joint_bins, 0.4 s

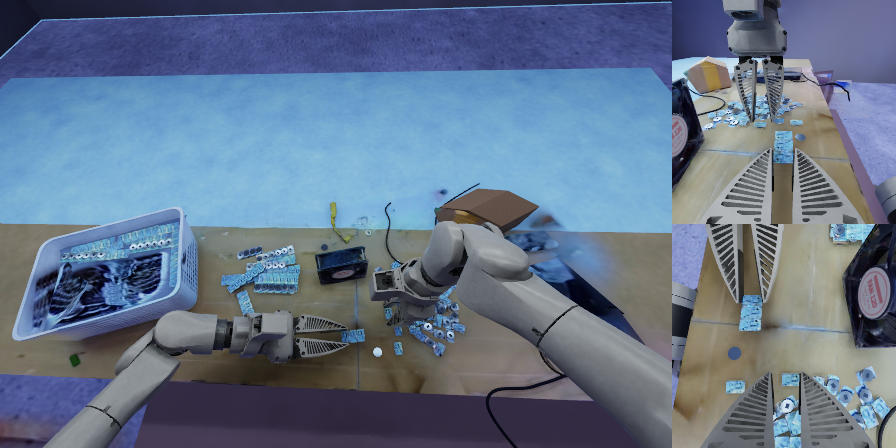R joints 14 -23 -107 -56 28 -20 64, 597 -94 31, -3 21 -98, 99 11 -1, 34. L joints 28 39 66 -55 -40 -16 -61, 540 19 37, 10 -90 -43, -99 -11 0, 26. Camera 394 -9 759, 52 6 -85, 4 -100 -4

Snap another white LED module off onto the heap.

152 145 109 81 142 64 113 88 128 128 128 128 128 128 128 0
